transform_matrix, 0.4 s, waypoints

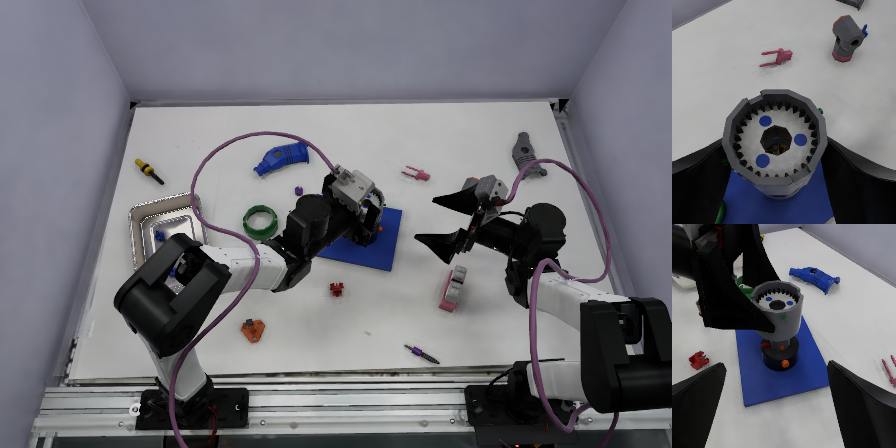R 306 -144 181, 47 88 0, 88 -47 1, 86. L 363 -24 136, 72 -67 -18, -68 -73 -1, 69. Camera -155 47 969, 50 -1 -87, -1 -100 1
right matrix: -0.009 0.884 0.467 0.306 0.004 -0.467 0.884 -0.144 1.000 0.010 0.001 0.181; gripper: 0.086
left matrix: 0.131 -0.685 0.717 0.363 -0.131 -0.729 -0.672 -0.024 0.983 -0.006 -0.185 0.136; gripper: 0.069

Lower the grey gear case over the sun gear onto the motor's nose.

right matrix: 0.000 0.882 0.471 0.306 0.009 -0.471 0.882 -0.144 1.000 0.004 -0.008 0.181
left matrix: 0.124 -0.681 0.721 0.366 -0.118 -0.732 -0.671 -0.022 0.985 -0.002 -0.171 0.126; gripper: 0.028
